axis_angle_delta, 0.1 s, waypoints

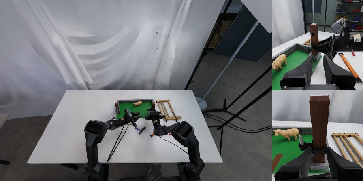R 427 -107 90, 94 3 -33, 4 -100 2, 33. L 368 22 138, 45 -88 -17, -89 -45 0, 23. Camera -99 50 967, 66 -1 -75, -2 -100 -1

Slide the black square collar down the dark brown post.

right position: 0.1 -0.1 -2.3; rotation: 0.69 -0.66 -0.29 1.0; gripper: 3.0
left position: 0.0 0.0 -0.1; rotation: 0.92 0.13 0.38 0.6; gripper: 2.2
